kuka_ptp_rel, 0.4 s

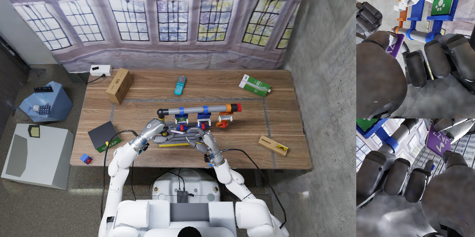R joints -78 -34 -22 -120 -21 35 -26, 363 7 360, 22 97 12, -91 25 -33, 19, tips -50 -145 237, -47 -173 236, -21 -141 139, -5 -146 136, 10 -155 126. L joints 76 24 -11 -131 11 -25 -31, 388 61 341, 11 -84 -53, 91 -14 40, 3, tips -39 157 221, -42 169 221, -19 148 133, 3 148 132, 18 157 122. Camera -38 34 1387, 43 1 -90, -1 -100 -2

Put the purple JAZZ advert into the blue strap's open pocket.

R: PTP_REL {A1 -1.15, A2 -1.40, A3 1.47, A4 0.19, A5 1.03, A6 1.59, A7 -0.37}
R: GRIP(22.2)
L: GRIP(0.0)
